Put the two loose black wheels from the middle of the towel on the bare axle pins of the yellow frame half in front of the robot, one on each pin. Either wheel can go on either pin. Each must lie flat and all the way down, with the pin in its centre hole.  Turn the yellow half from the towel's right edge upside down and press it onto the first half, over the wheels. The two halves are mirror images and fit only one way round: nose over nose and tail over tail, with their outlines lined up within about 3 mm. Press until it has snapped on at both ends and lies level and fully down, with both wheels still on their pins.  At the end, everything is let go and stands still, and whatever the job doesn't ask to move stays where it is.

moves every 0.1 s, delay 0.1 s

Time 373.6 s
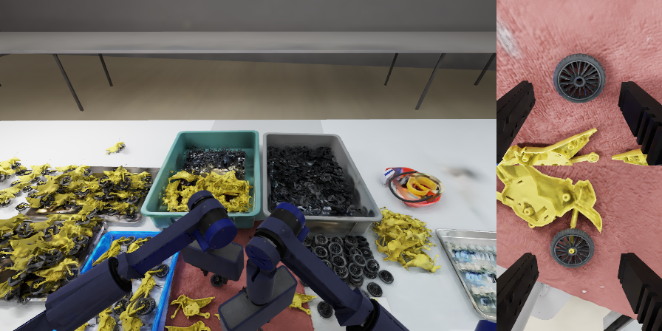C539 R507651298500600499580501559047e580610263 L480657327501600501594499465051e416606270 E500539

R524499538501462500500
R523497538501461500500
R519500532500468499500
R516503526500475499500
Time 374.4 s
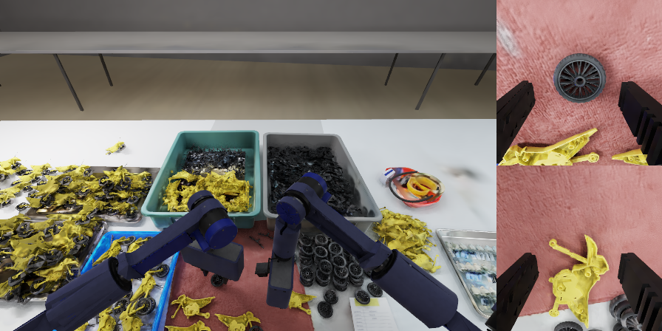C539 R519654318500600500519500598047e592599275 L480657326501600501594499465051e416606270 E500539

hold
hold
R497509498500499500506 L502506500
R495518496500498500506 L504511501
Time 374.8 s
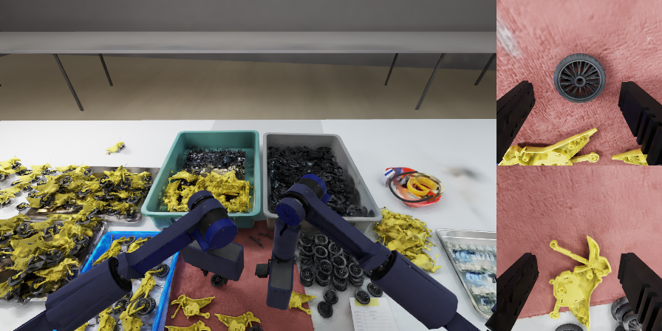C539 R519654318500600500518500598048e592600275 L480658327501600501594499465051e416606270 E500539

R496519497 L503512500
R499517499 L501510500
R500509500 L500505500
R500502499
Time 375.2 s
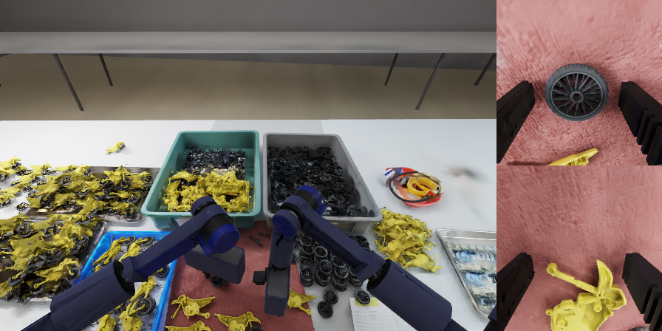C539 R518661317500600499517501599052e591602273 L480662327501600501594499465051e417607269 E500539

hold
hold
L500501500500500500495
L500501500500500500495
L500500500500500500491
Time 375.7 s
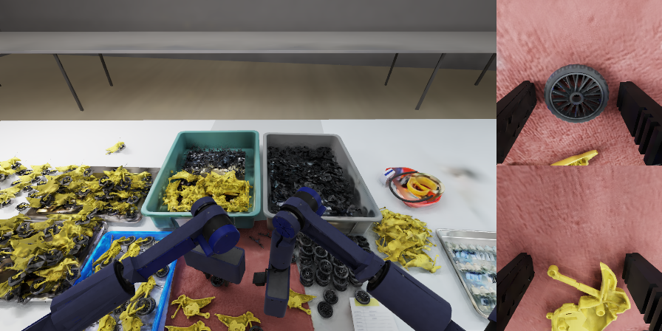C539 R518662317500600499517501599052e591602273 L480662327501600501594499465049e417607269 E500539

L500500500500500500491
L500500500500500500491
L500500500500500500491
L500500500500500500491
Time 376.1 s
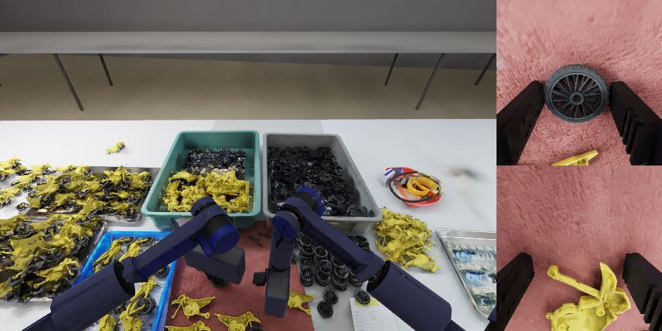C539 R518662317500600499517501599052e591602273 L480662327501600501594499465039e417607269 E500539

L500500500500500500491
L500500500500500500495
L500500500500500500495
L500490500500500500495
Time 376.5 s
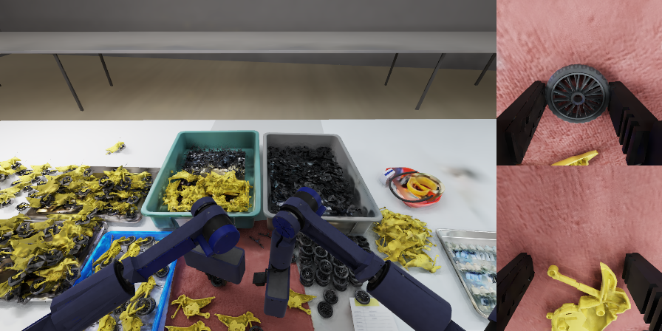C539 R518662317500600499517501599052e591602273 L480662327501600501594499465037e417607269 E500539

L501480500500499500506
L501477490500504500500
L501476480499509500500
L504487462499516500500
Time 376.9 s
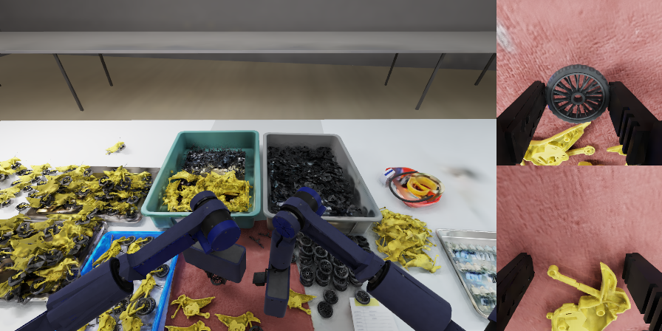C539 R518662317500600499517501599052e591602273 L481654324500600501592500461037e417606269 E500539

L506498449500521500500
L506503448500520500500
L505501453500518500500
L504505465500514500500
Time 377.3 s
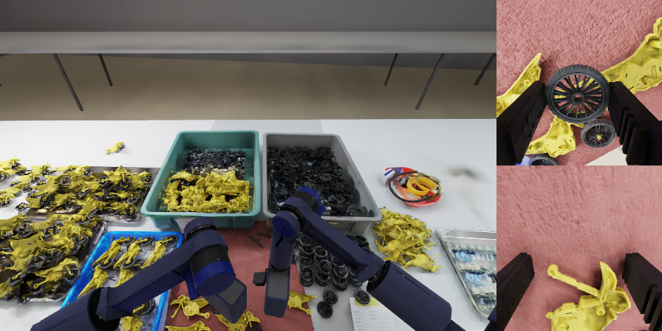C539 R518662317500600499517501599052e591602273 L483652305501600501578500437037e414612264 E500539

L504509476500510500500e499511487
L501511488500505500500
L499514497
L500508500
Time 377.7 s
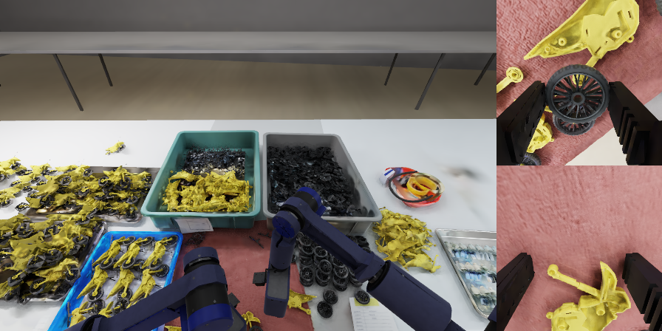C539 R518662317500600499517501599052e591602273 L484656296501600500570500428037e412617260 E500539

L500502499
hold
hold
L500504500
L500506500
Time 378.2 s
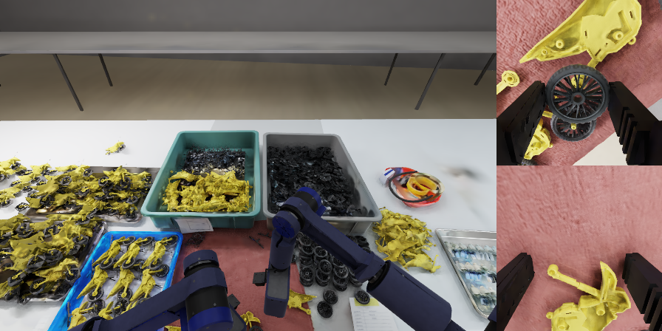C539 R518662317500600499517501599052e591602273 L485657296501600501569500428037e412617259 E500539

L500506499
L500505499
L499505500
L499504500
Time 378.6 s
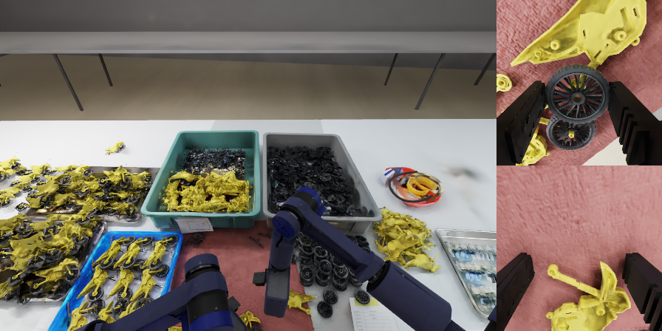C539 R518662317500600499517501599052e591602273 L485659296501600501569500428037e412618259 E500539

L500504500
L500504500
L500502500
hold
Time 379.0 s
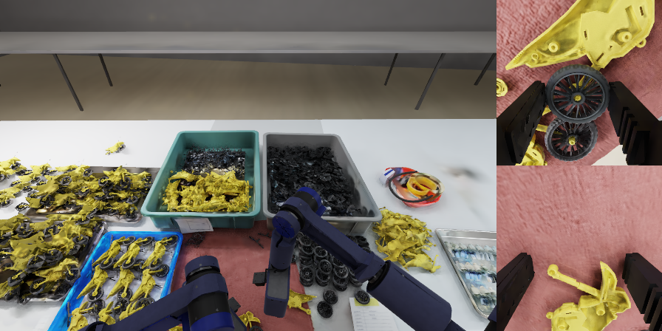C539 R518662317500600499517501599052e591602273 L485660296501600501569500428037e411618258 E500539

hold
hold
hold
R500500500500500500494 L500501500500500500514
R500500500500500500494 L500501500500500500510
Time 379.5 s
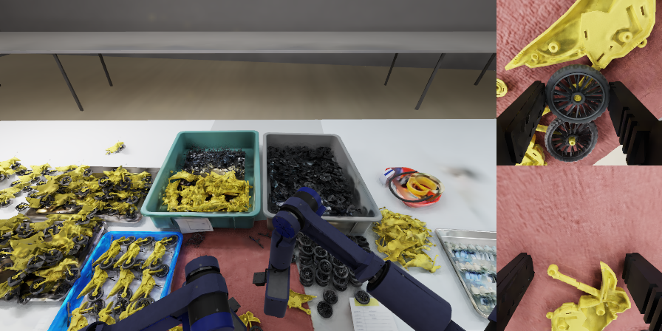C539 R518662317500600499517501599051e591602273 L485660296501600501569500428040e411618258 E500539

R500500500500500500489
R500501500500500500489
R500501500500500500489
R500500500500500500489
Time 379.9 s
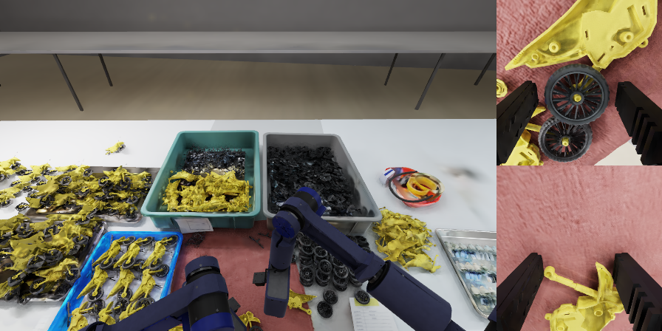C539 R518662317500600499517501599040e591602273 L485660296501600501569500428047e411618258 E500539

R500500500500500500489
R500500500500500500494
R500500500500500500494
R501489501500500500494 L501488500
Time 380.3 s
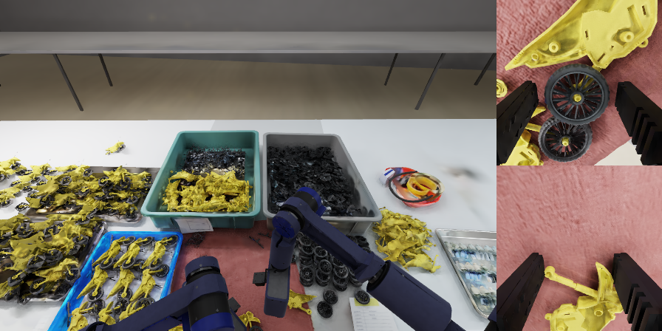C539 R518662317500600499517501599039e592602273 L485660296501600501569500428047e411618258 E500539

R501478502500500500504 L502476500
R500469500500500503500 L502467501501501497500
R499463498501500505500 L501462502503503493500
R497460492503498519500 L504465503509509479500
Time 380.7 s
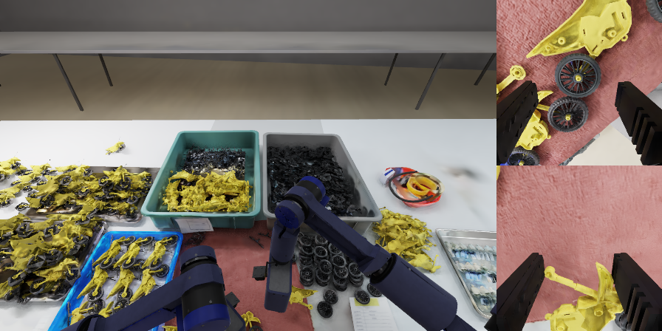C539 R517654317498600500516500599039e592600274 L484653296502600501569499428047e412616260 E500539

R493458486504495533500 L507469503514514465500
R496460482505495542500 L505473502515515459500
R494457479505494546500e555550444 L504473503516515458500
R496457478505494547500e542550434 L503474503516515457500
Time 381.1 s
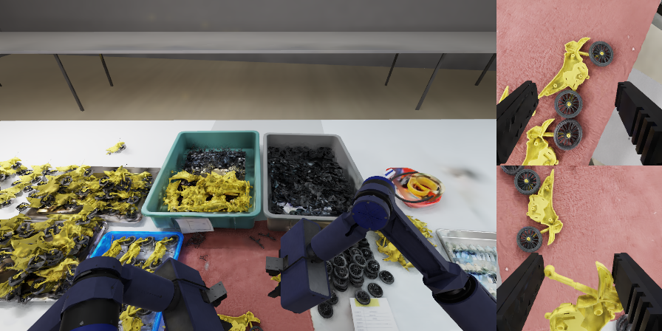C539 R514633311449586505509500600039e612612263 L489636298554583515546486412047e391625247 E500539

R495456479505495548500 L503475503516516457500e463521433
R496459480504496546500 L503475503515515458500e481515447
R495459481503496544500 L506473502513514459500
R491468484502496535500 L510477502510511467500
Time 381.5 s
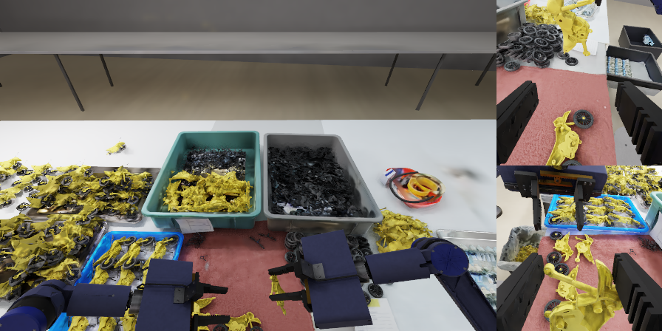C539 R511614302405532503501493600040e622630237 L491624298595530509512493401047e378634225 E500539

R487476489501497527500 L515481502508509474500
R485488494501498514500 L517490500504505487500
R485496498500500504500 L517497500500501496500
R491499500 L509500500
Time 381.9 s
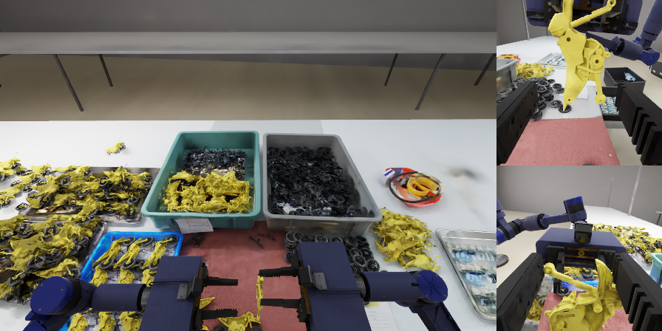C539 R506605298400500499500491600040e613636224 L496619299600500501501500400047e385637222 E500539

R497499500 L503499500
hold
hold
L505502498500500501506
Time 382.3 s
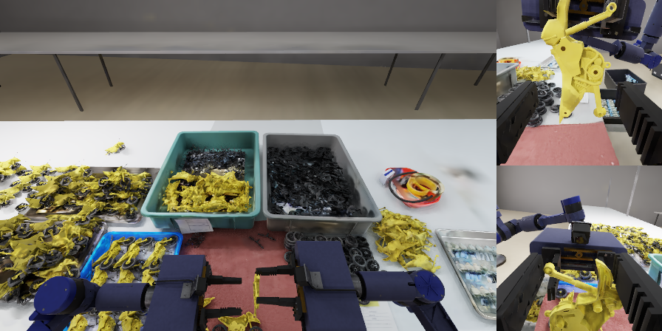C539 R505605298400500500500491600040e611637225 L498618299600499501501500400047e387637222 E500539

L511503497500500501506
L515503499501499501500
L517502501
L514501500
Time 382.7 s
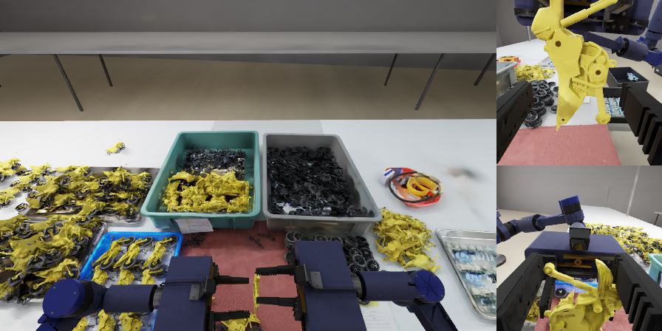C539 R505605298400500500500491600040e611637225 L502619299600501502502502400052e389637223 E500539

L510500500
L505500500
hold
hold
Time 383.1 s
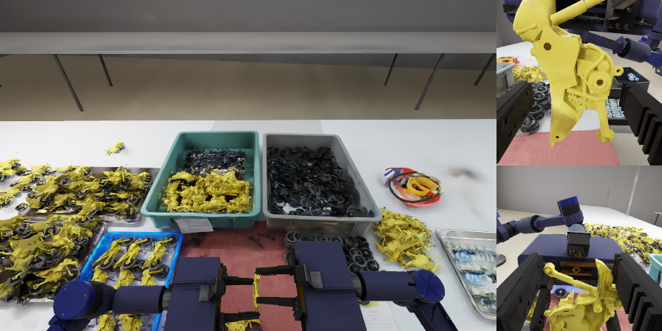C539 R505605298400500500500491600040e611637225 L506619299600501502502502400052e391637223 E500539

hold
L500500500500500501491
L500500500500500501491
L500500500500500500483
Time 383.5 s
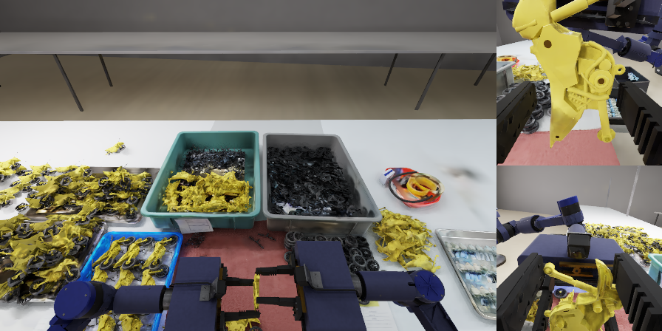C539 R505605298400500500500491600040e611637225 L506619299600502502502501400047e391637223 E500539

L500500500500500500483
L500500500500500500483
L499500500500500500483
L500501500500500500483
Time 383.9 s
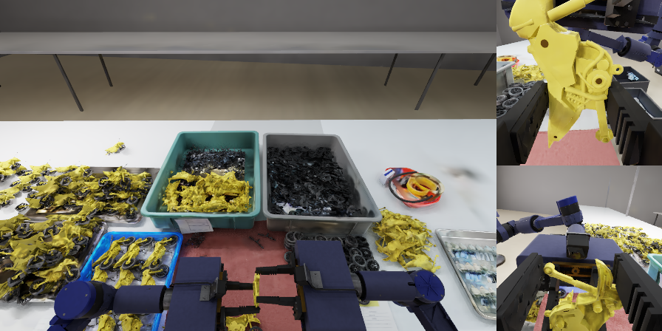C539 R505605298400500501501491600040e611637225 L506619299600502502502501400033e391637223 E500539

L500501500500500500491
L500500500500500500491
L500500500500500500491
hold
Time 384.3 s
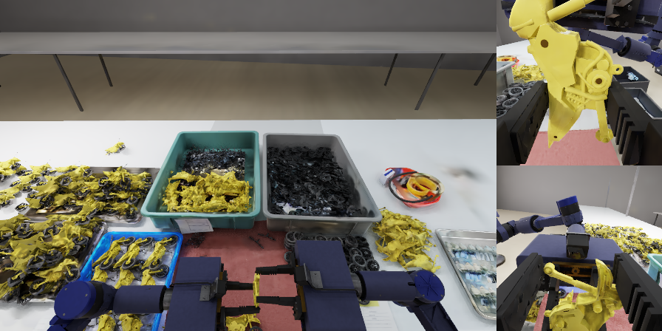C539 R505605298400500501501491600040e611637225 L506619299600502502502501400033e391637223 E500539

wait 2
R500500500500500500519
R500500500500500500519
R500501500500500500511
hold
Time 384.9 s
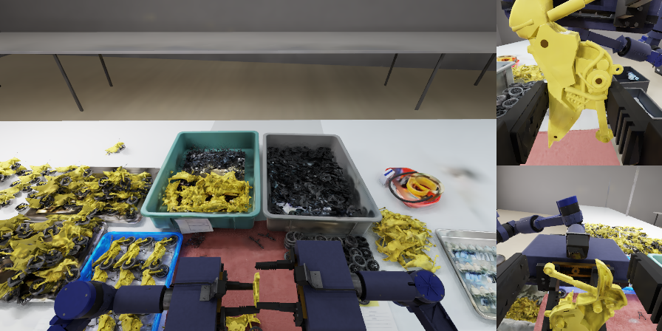C539 R505605298400500501501491600058e612637225 L506619299600502502502501400033e391637223 E500539

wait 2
R510500499
R520500499
R533501500 L497505500500500508490
R542501500 L494509500500501516490
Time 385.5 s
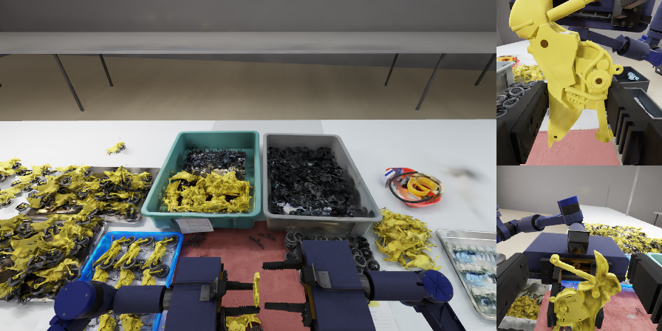C539 R510605298400500500500491600058e615636224 L506620299600504502502501400033e390636225 E500539

R540501500 L490516501501501529490
R535501500 L487522502501501539490
R525501500 L485524504503502545490
R516501500 L485525505502502549490
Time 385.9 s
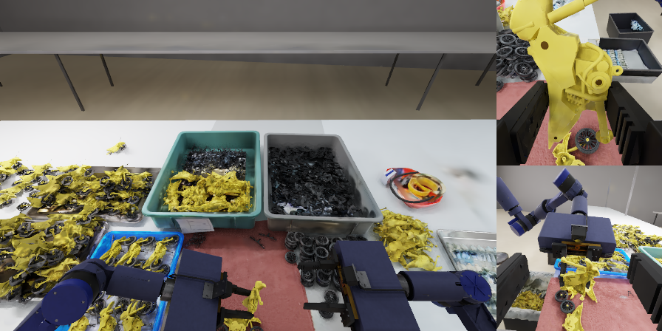C539 R525605298400500501501491600058e624635221 L502629299587549500500499400033e384627242 E500539

R508500500 L484523505502502550490
R503500500 L484520505502502549490e554451561
L486521504502502544490e561457543
L489521501501502540490
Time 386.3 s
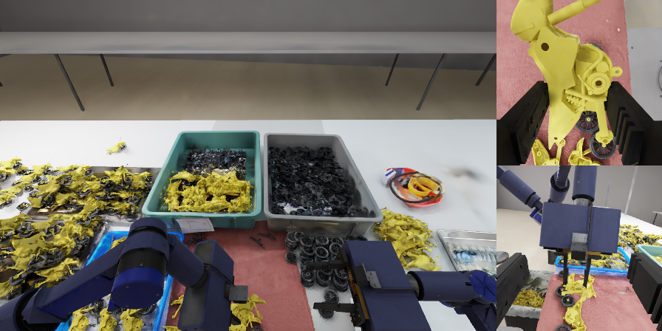C539 R528605298400500501501491600058e626635220 L495639299533594499498499400033e397609268 E500539

L493527501500502527490
L498531501500502513490
L498526500500500505490
L497518500
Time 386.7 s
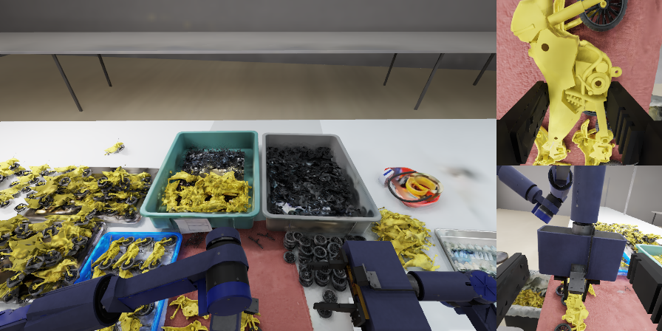C539 R528605298400500501501491600058e626635220 L492651300499600499496499400033e413601274 E500539

L498509500
L499503500
hold
hold
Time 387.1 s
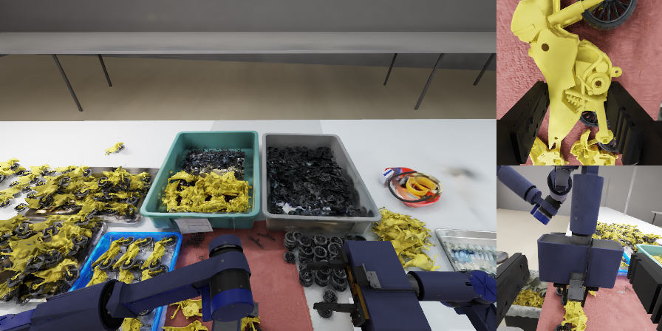C539 R528605298400500501501491600058e626635220 L492654300499600499496499400033e413602273 E500539

L501503500
L501505500501501499490
L500506500
L499507500
L500507500
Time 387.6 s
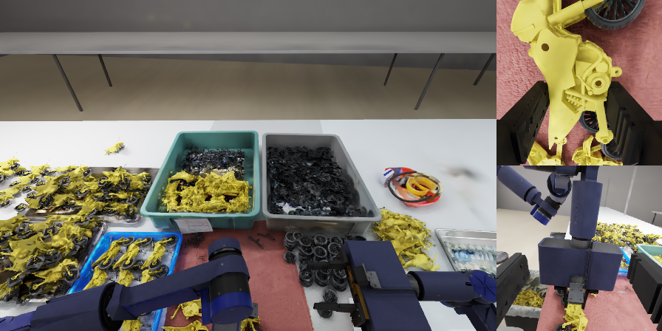C539 R528605298400500501501491600058e626635220 L492656300500600500496500400033e412603273 E500539

L500508500
L500507500
L499506500
L499507500
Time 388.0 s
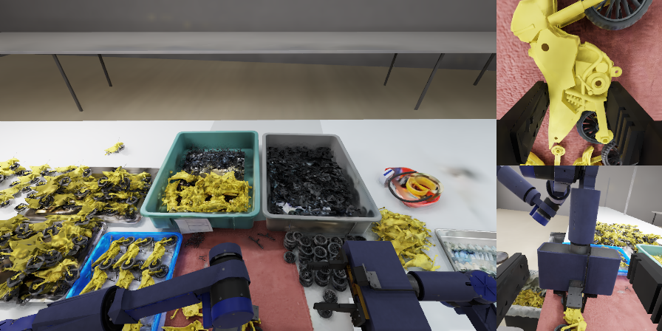C539 R528605298400500501501491600058e626635220 L493659300500600500495500400033e412604272 E500539

L500507499
L500504500
hold
hold
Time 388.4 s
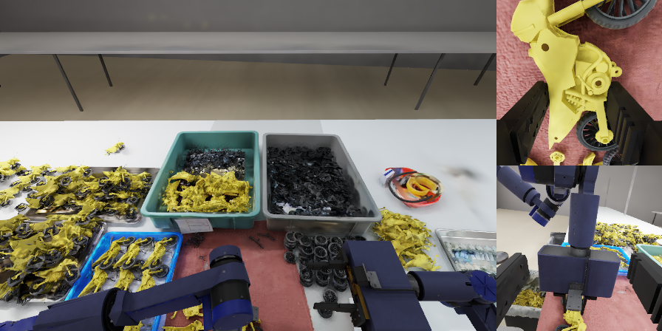C539 R528605298400500501501491600058e626635220 L493660300500600500495500400033e412604272 E500539

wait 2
L499503499
L499504499
L500503500
L500502500
L499502500
L499502499
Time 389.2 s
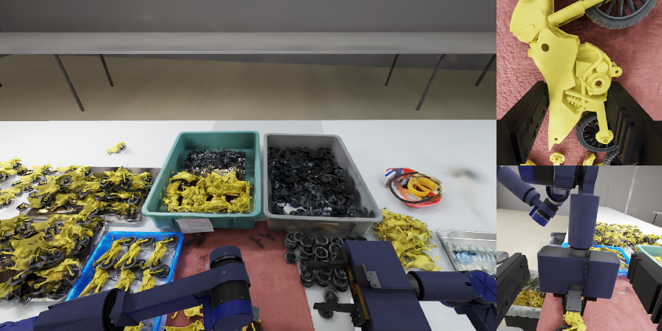C539 R528605298400500501501491600058e626635221 L493660300501600500495500400033e412604272 E500539

L499502499
L499502500
L499502500
L499502499
L500502499
L500502500
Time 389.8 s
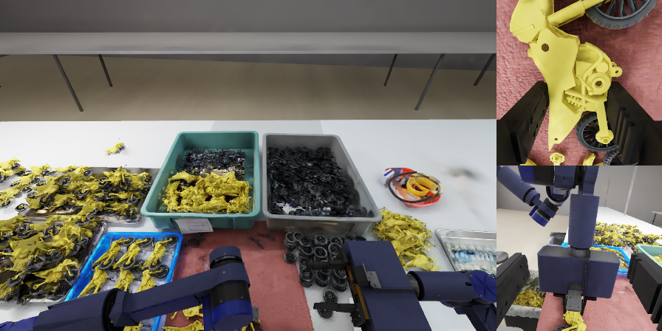C539 R528605298400500501501491600058e626635221 L492660300500600500495500400033e412604272 E500539

L500502500
L501503499 B501501505
L501502500 B501501506
L501502500 B501501507
